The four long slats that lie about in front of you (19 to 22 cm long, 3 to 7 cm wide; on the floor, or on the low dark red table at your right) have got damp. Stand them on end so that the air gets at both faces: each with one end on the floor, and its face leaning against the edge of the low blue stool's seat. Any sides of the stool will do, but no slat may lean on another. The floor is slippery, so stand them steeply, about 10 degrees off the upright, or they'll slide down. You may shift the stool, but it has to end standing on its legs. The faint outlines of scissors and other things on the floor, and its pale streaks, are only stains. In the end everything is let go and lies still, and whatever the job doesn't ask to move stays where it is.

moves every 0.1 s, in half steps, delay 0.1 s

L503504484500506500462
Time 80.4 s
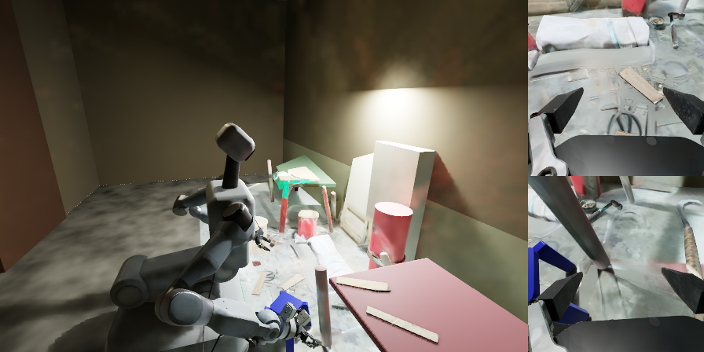C516 R555736454569561539550499413102e434640394 L513733613581558501501500400102e374648591

L508506470500512500463
L513512453500526503471
L515514444500536503489
L517514442501540501500
L514516443502540504500
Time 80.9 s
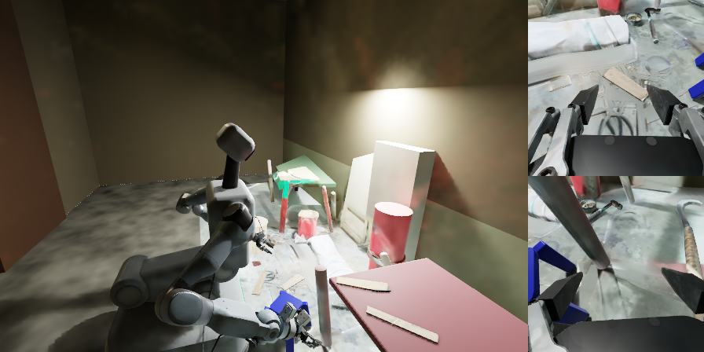C516 R555736454569561539550499413102e434640394 L516735603579559484480500402065e378648599

L514514443502540504500
L515512444500540503500
L514514443500540503500
L515514444503538503500
L515512441501540501500
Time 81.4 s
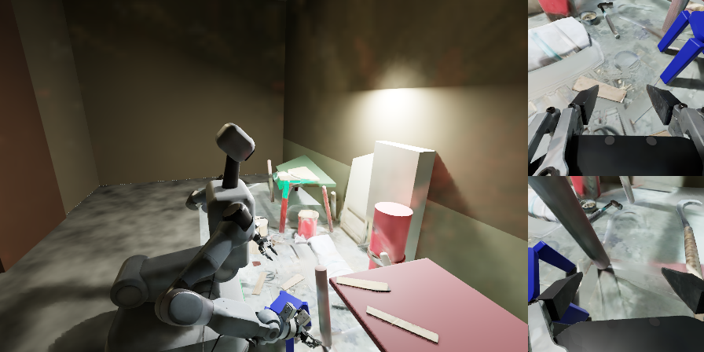C516 R555736454569561539550499413102e434640394 L519738588567561458447500415065e389649615

L516510440501540501500
L517512442503540503500
L516510440500540503500
L518512441500540503500
L518512441501540501500
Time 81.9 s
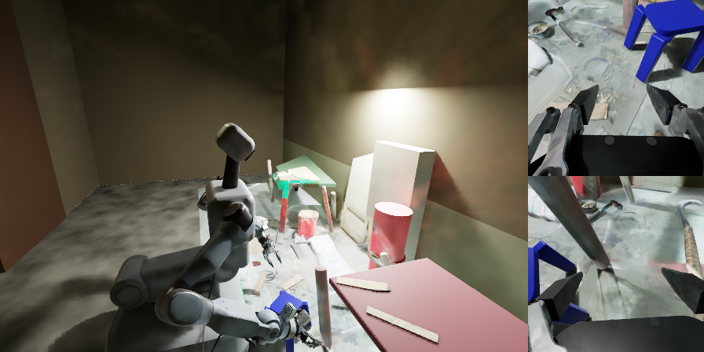C516 R555736454569561539550499413102e434640394 L521741572546563438420499440065e405656624

L516510440501540501500
L518510438501538501500
L518510438501538501500
L518510435501540501500
L518512435501540501500
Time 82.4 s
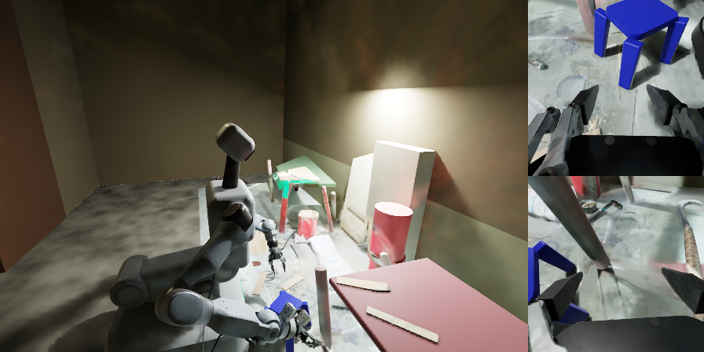C516 R555736454569561539550499413102e434640394 L524744556521565427404498471065e425666625

L518512435501538501500
L515514441500536503500
L511512451500530503500
L511512464501524501500e572504497
L505508480501514501500e547490513
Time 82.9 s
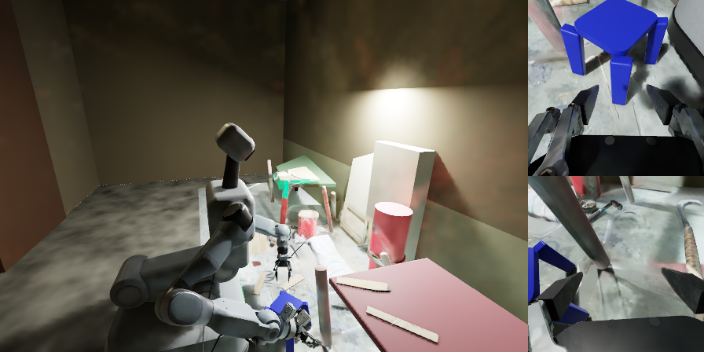C516 R555736454569561539550499413102e434640394 L527747541496565424400496502065e445675620

L503510484501512501500
L498514485501512501500
L500510479501512501500
L501508484501510501500e536488508
L502506486500508500500e536484514
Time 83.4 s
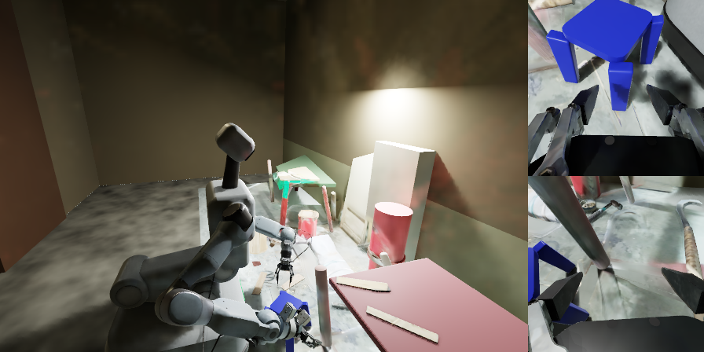C516 R555736454569561539550499413102e434640394 L527749536487566426401496513065e455675619

L498510493503510500500
L498510490501510501500
L501506487501508501500
L501504493e520490507
Le512488511
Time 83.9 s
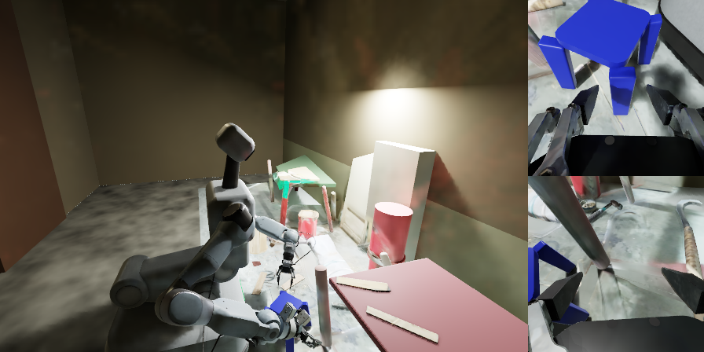C516 R555736454569561539550499413102e434640394 L527750533482566427402495520065e461674620

L497504506
L499504504
hold
hold
hold
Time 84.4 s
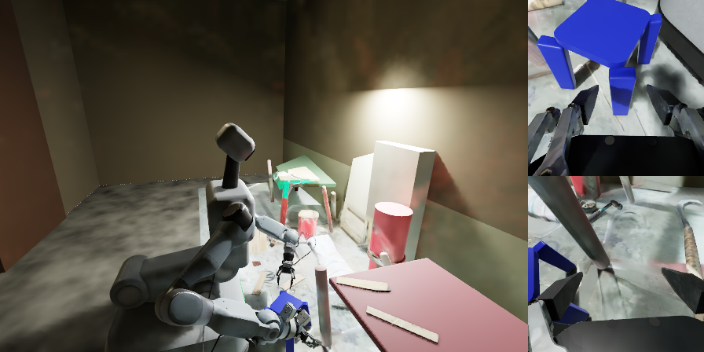C516 R555736454569561539550499413102e434640394 L527750533482566427402495520065e463672621

hold
L498512490
L498520482
L494522476
L494514486e509496502
L495510490e510492507
L498510493
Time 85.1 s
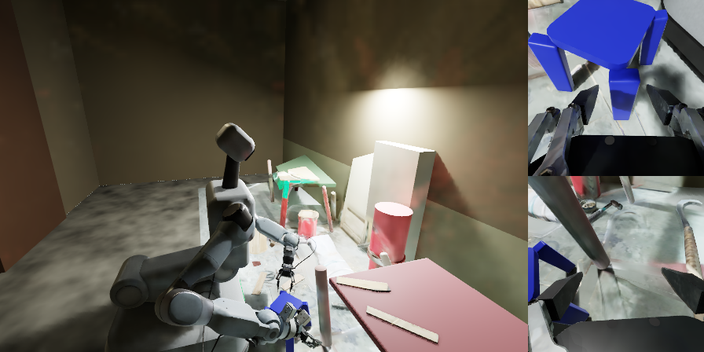C516 R555736454569561539550499413102e434640394 L527754530482566427402495520065e464673619

L497512489
L498512487
L495512488
L495512488
L495508490e507496504
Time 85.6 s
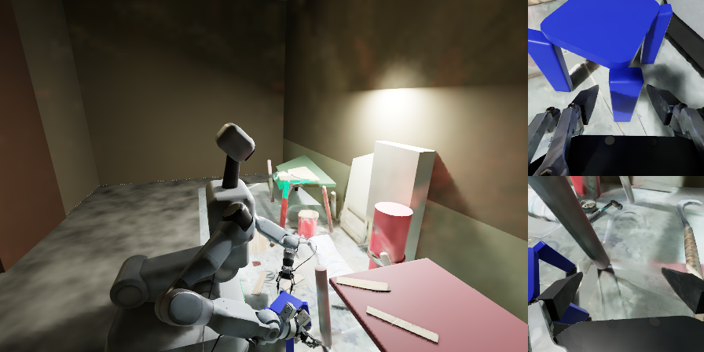C516 R555736454569561539550499413102e434640394 L527757528482567428402495520065e465673619

L497504495e507492507
L500500500
hold
hold
hold
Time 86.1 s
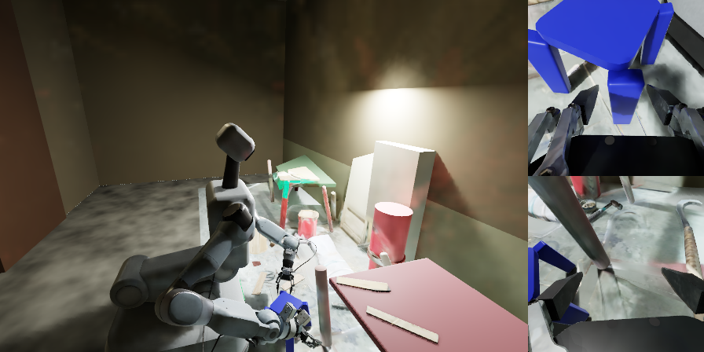C516 R555736454569561539550499413102e434640394 L526757527482566428402495520065e466673619

hold
L500500500500498500460
L500500500500498500460
L497500500500500500460
L500498500500500500461
L501498499500500500460
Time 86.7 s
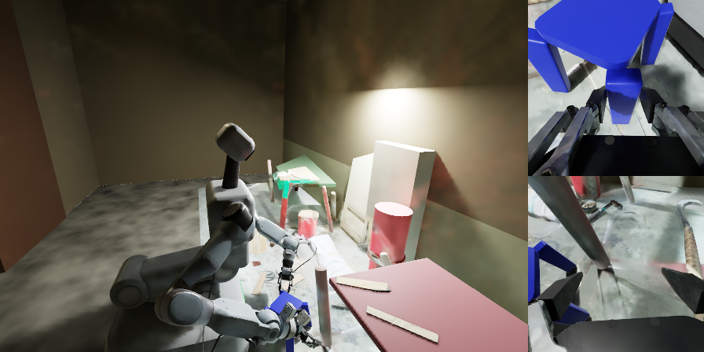C516 R555736454569561539550499413102e434640394 L526758527482567427402495519040e466673619

L500498500500500500460
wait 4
L505500512499494499490
L508500524499486499490
L515500543500476500490
L520500550500470500490
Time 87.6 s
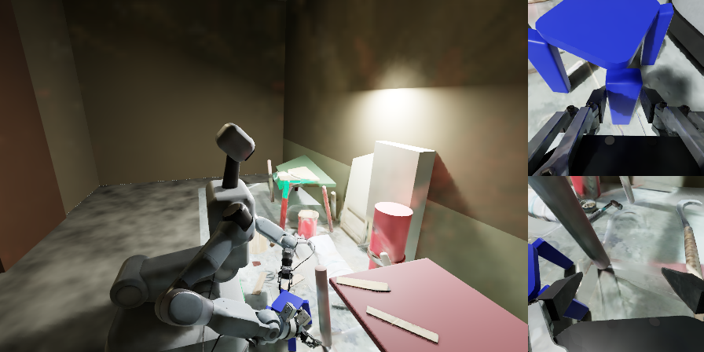C516 R555736454569561539550499413102e434640394 L527757531487566426401495513040e463672621

L513500536500480500490
L509500529500484500490
L512500529500482500490
L513500536500480500490
L510500519500488500490
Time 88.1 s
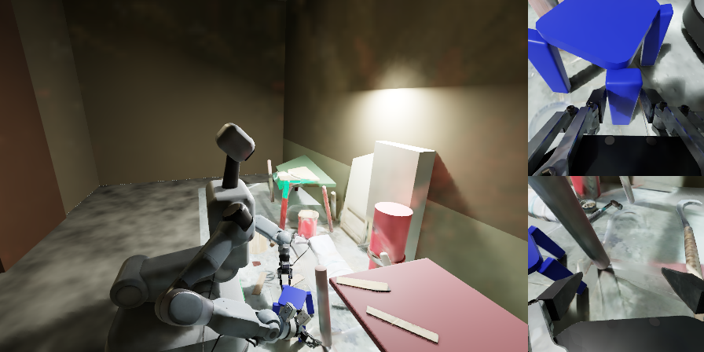C516 R555736454569561539550499413102e434640394 L531757540501566425400495494040e455669626

L506502514500490500490
L508502515500490500490
L507502519500490500490
L508500518500490500490
L507502517500490500490
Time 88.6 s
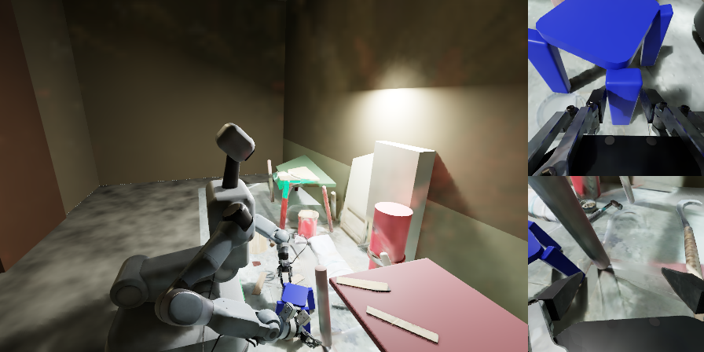C516 R555736454569561539550499413102e434640394 L533757544508566425401495485040e451668627

L505502515501490499490
L505502515501490499490
L505502510
L506500505
L503500503
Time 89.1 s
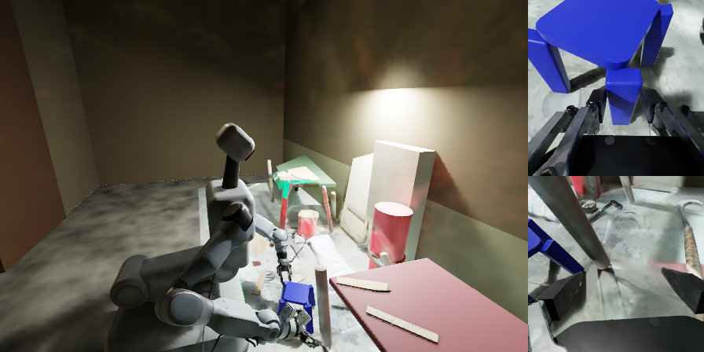C516 R555736454569561539550499413102e434640394 L533757547513566426402495479040e448667628

L503500503
L503502503
L503502503
L503500503
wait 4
L500500503500500500536
L500500506500500500536
L497494516501502501532
L493490523500502503515
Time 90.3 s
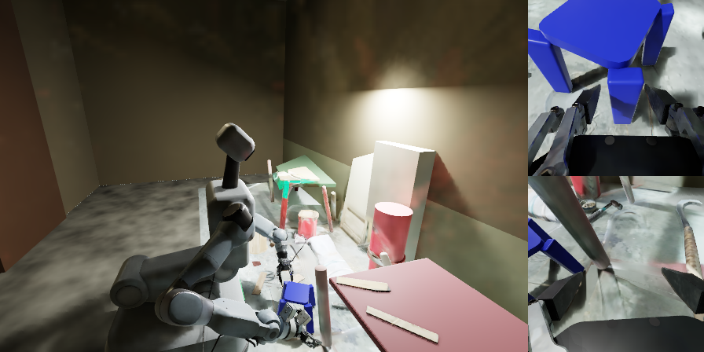C516 R555736454569561539550499413102e434640394 L534757548513566426402496478066e447666629

L489482539
L484478550
L478482561505504497500
L472486561511508494500
L471488557511510494500
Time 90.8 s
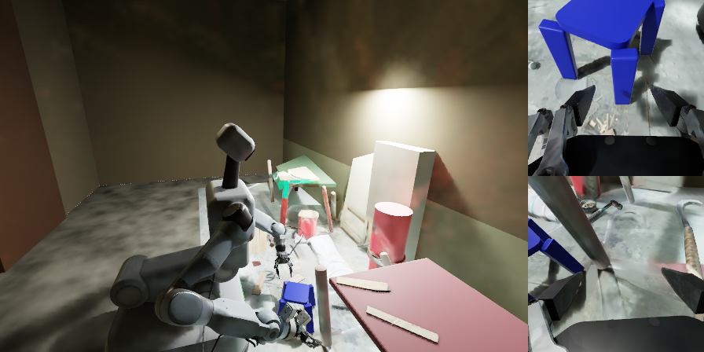C516 R555736454569561539550499413102e434640394 L531753561513568428402498480074e444660634

L466500547518512489500
L458516541526516486500
L453524517529520486500
L453530501529518486500
L451534486528516487500
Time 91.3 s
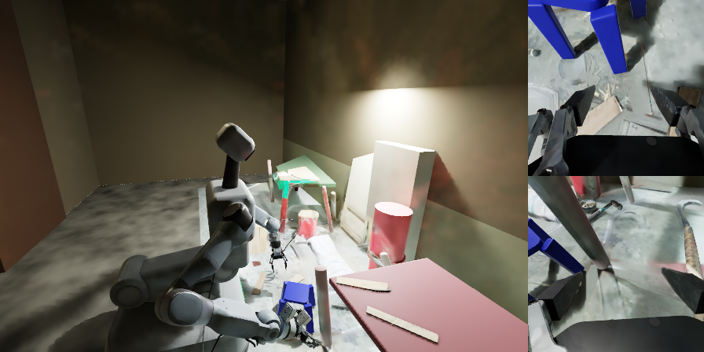C516 R555736454569561539550499413102e434640394 L524756573515581444401514493074e438652640

L448540480529516488500e474502496
L449540473529514488500e477510490
L449540467529512491500
L443540465532510494500
L443542462532510494500
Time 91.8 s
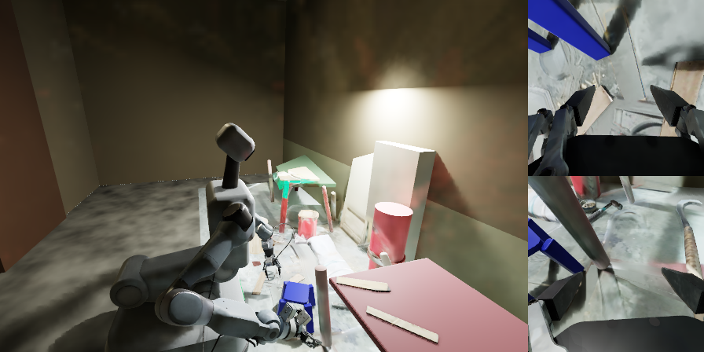C516 R555736454569561539550499413102e434640394 L515767573521593469404525510074e434653638

L435540461533508500500
L431540466534504504500
L430534467533502508500
L429530471532500512500
L456518480519500509500e488544457
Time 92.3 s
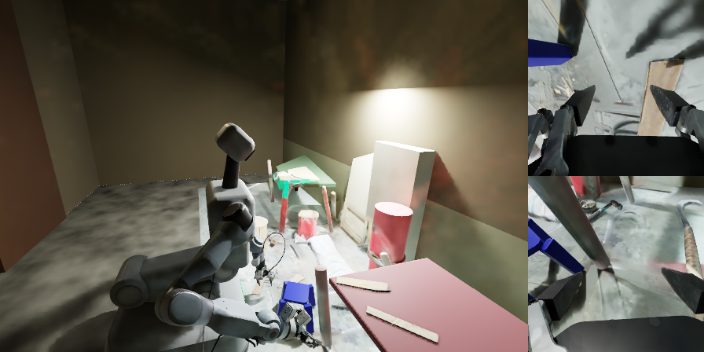C516 R555736454569561539550499413102e434640394 L501776568520598501404519521074e435662631

L464514489515500510500e478540456
L455516505521496513500
L457514497518498513500
L468510493510500509500e485524468
L482510502509500505500e470522468
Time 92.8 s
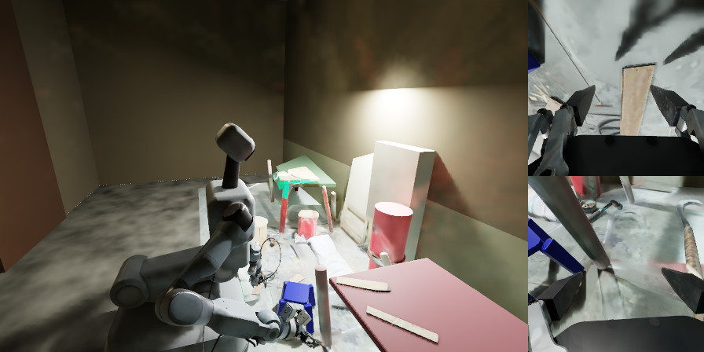C516 R555736454569561539550499413102e434640394 L493779568512598517403508523074e434671623

L476514506505498507500
L479516508505498507500
L483512507506500505500e476514473
L486512504506500505500e467518465
L477512501505498507500
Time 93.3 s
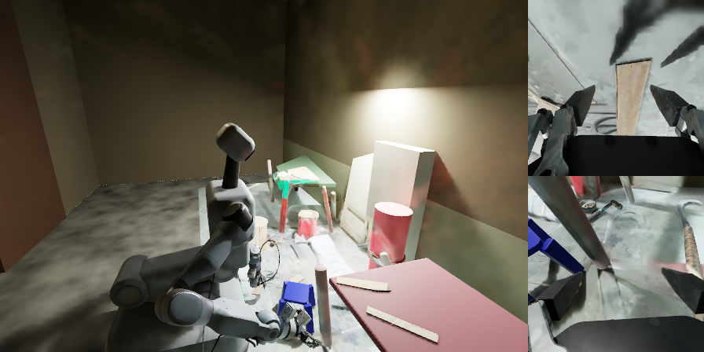C516 R555736454569561539550499413102e434640394 L490782570509597523403504524074e430675617

L483510507504498504500
L489506501e482508481
L490504496e483506483
L488504495
L491502498
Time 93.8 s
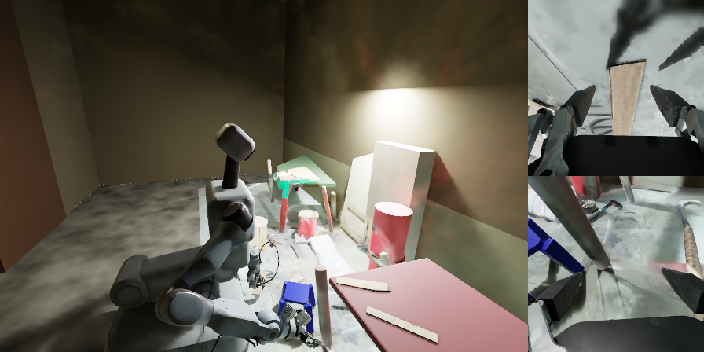C516 R555736454569561539550499413102e434640394 L489783571508596525403502524074e426677613

L491502498
L493502496
L494502497
L497502497
hold
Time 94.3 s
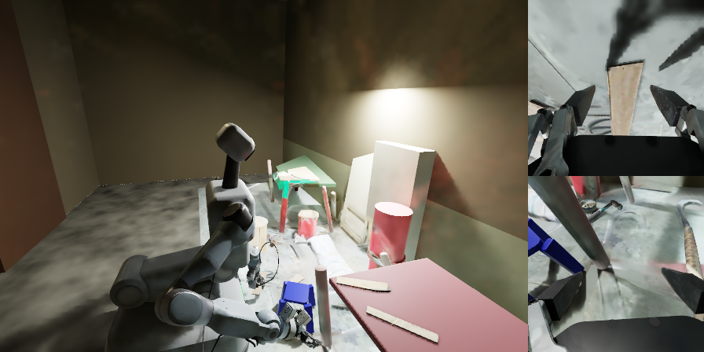C516 R555736454569561539550499413102e434640394 L488783570507597525403501523074e425677612

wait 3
L499506501
L499512501
L500510503e476508473
L500510503e468510466
L497514503500500503500
L500512506
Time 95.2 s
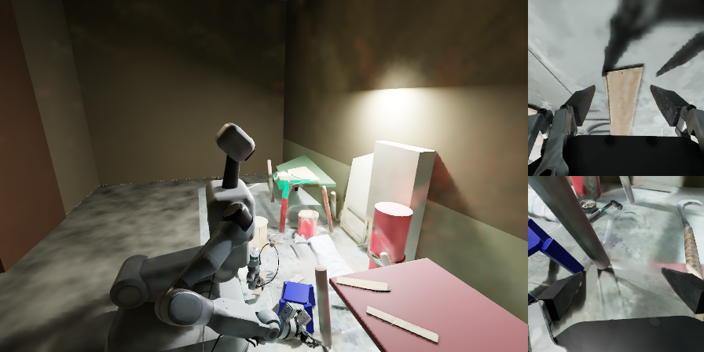C516 R555736454569561539550499413102e434640394 L487786570506597525403500524074e421678608

L504508504e479506476
L504506504e473506470
L499508501
L500508506
L503506503
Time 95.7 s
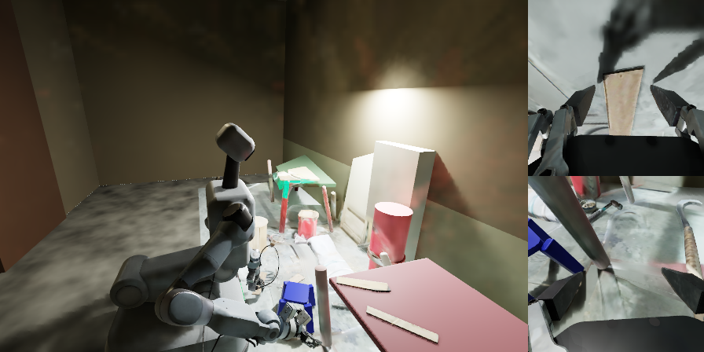C516 R555736454569561539550499413102e434640394 L487788571506597525403499524074e418680603

L501506501e480504477
L503508500e477504472
L499508501
L500508506
L500500500
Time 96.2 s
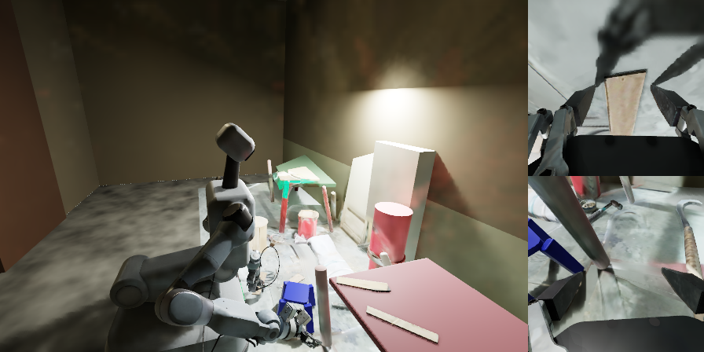C516 R555736454569561539550499413102e434640394 L488789570506597525403500524074e416681600

L500500500
hold
hold
hold
L500498503499500499460
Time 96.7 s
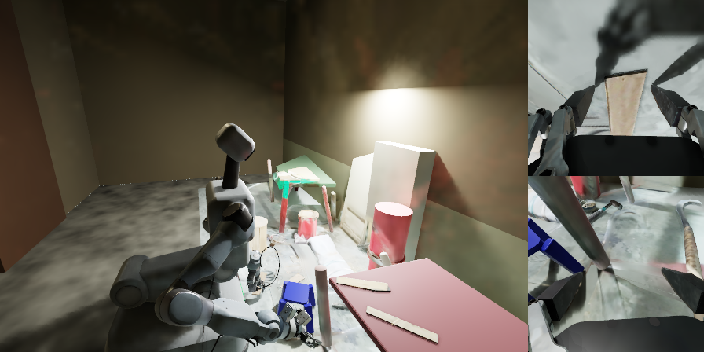C516 R555736454569561539550499413102e434640394 L488789570506597525403500524075e416681600

L499494507499500499460
L499496507501500499460
L503500505501500499460e493500493
L500500500500500500500
L500500500
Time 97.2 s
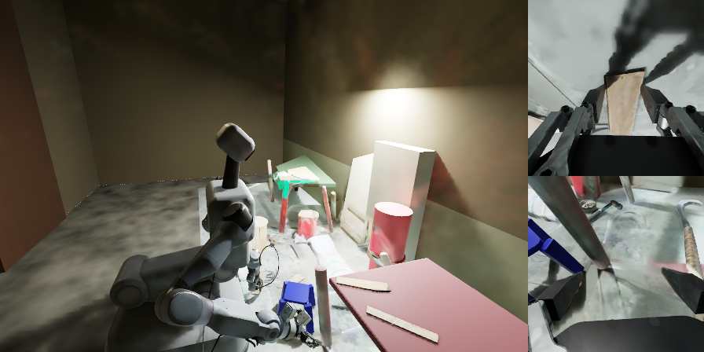C516 R555736454569561539550499413102e434640394 L487788571506597525403500524047e415680600

hold
L504498501501500499514
hold
L501500499500500500496
L500500500500500500491
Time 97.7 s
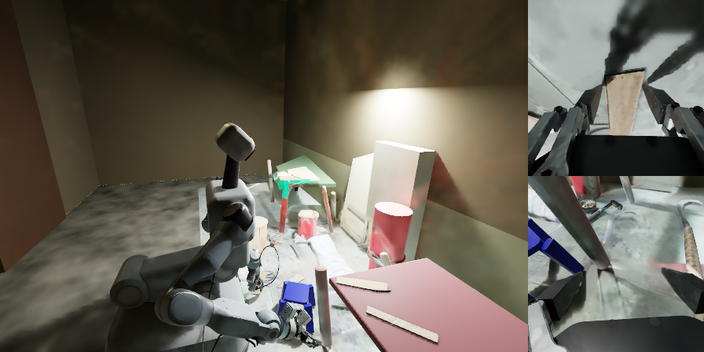C516 R555736454569561539550499413102e434640394 L487788571506597525403500524056e415681599

L501500501499500499491
hold
hold
hold
hold
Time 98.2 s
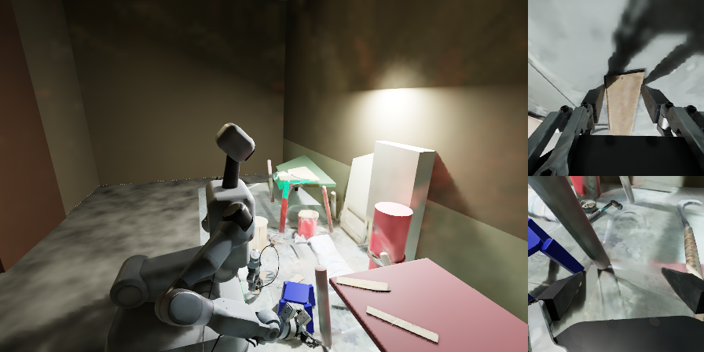C516 R555736454569561539550499413102e434640394 L487788571506597525403500524048e415680600

L504484501499502499460
L510470501497504497460
L524458503494506497460
L534450504493508499460
L559434512491512495460
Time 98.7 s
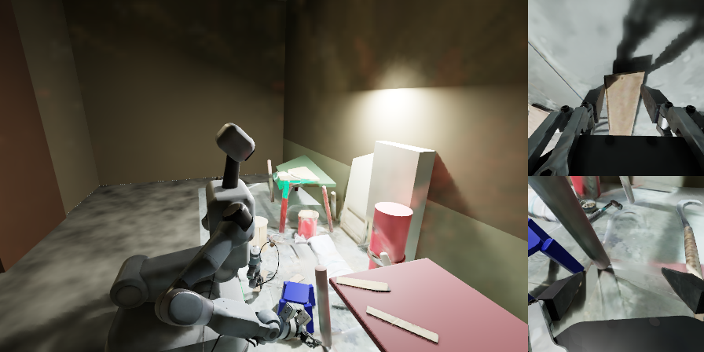C516 R555736454569561539550499413102e434640394 L489782571507597521404501527047e415679603

L573420511488514495490
L586412515487514494490
L594408515487514494490
L594410517488516495490
L597410514487516494490
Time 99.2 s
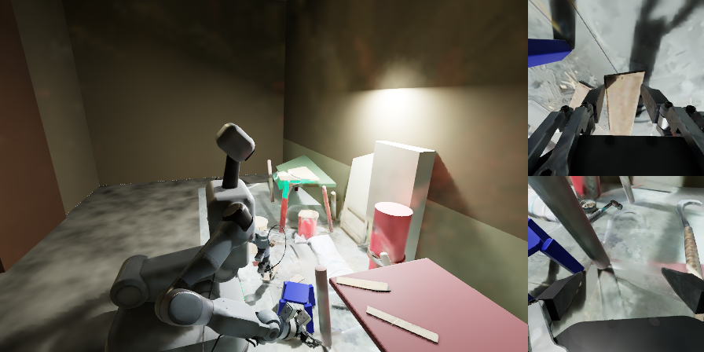C516 R555736454569561539550499413102e434640394 L506763573510599509408506539047e423676613

L597412514486516495490
L597412517487516496490e588480552
L600414517487514499490e606464565
L599418519487516502490
L600420511483516504490
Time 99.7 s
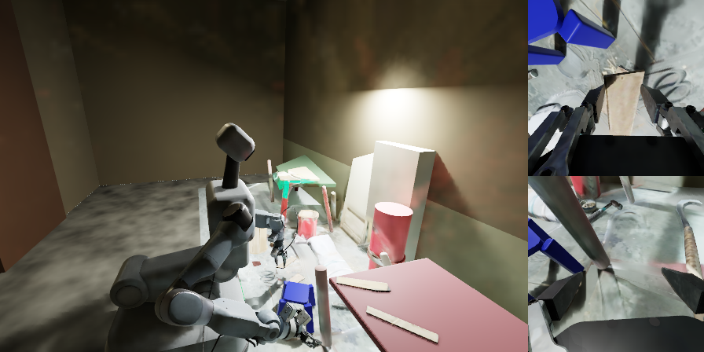C516 R555736454569561539550499413102e434640394 L528742574510599492415513551047e443671624

L600422511483516507490e622424561
L587436513485512508490e609424546
L574448513488508508490
L563458505485504514490
L563460495483504517490e591436512
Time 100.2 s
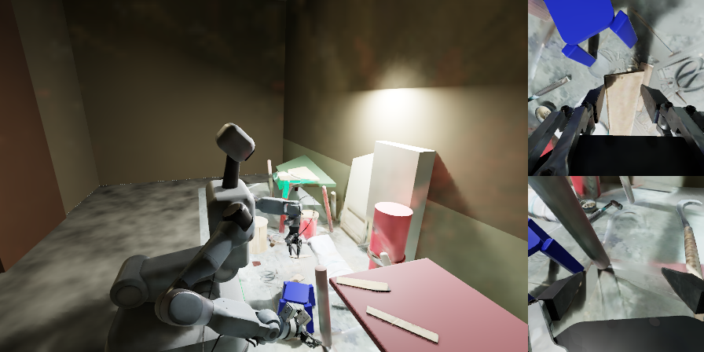C516 R555736454569561539550499413102e434640394 L547725574500597474421516559047e468656634

L563466495480500520490
L559472488476498524490
L544486483473494527490e581444487
L535498488476490527490e571450483
L519514485479488527490
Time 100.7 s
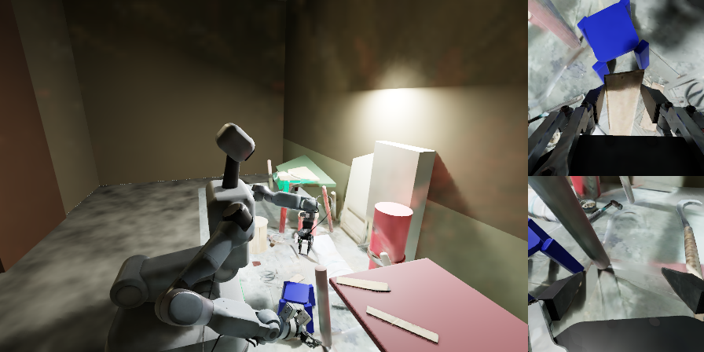C516 R555736454569561539550499413102e434640394 L559717567482586452418514555047e489644632

L510522480479486527490
L498530472476484527490
L493536475476482527490
L483544468476482527490
L474552466477482525490
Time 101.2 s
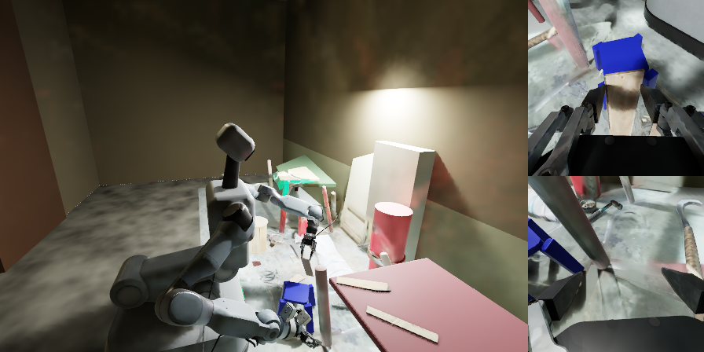C516 R555736454569561539550499413102e434640394 L560721558472566430409505542047e498643626

L470554465479482524490
L471550469483484519490
L479538479488490513490
L485528481489492509490e504512487
L489526482491492508490e504508490
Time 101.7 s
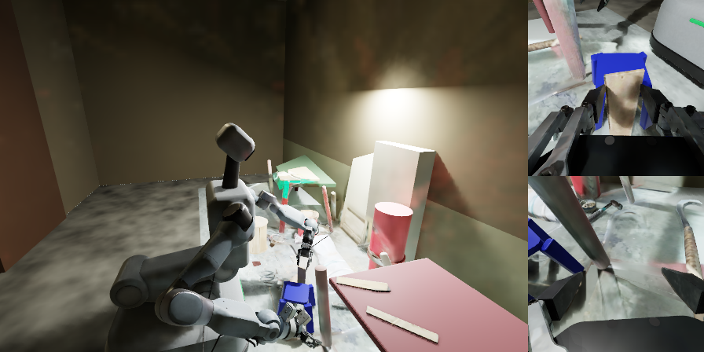C516 R555736454569561539550499413102e434640394 L554731550472548417405496530047e498651621

L487528488495494506490
L490522491495494506490
L492514491496496504490
L492512491496496504490
L497510489495496503490
